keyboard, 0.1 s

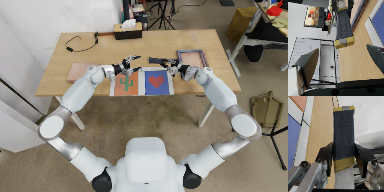R 102 754 762, -80 15 58, 6 -94 32, 32. L -35 730 733, 85 16 50, -2 96 -28, 72. Camera 886, -1 84 55, 100 2 0

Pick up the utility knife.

R> a3 r3 s3 i2 q1 l1 x32 L> d1 f2 i1 j1 x1
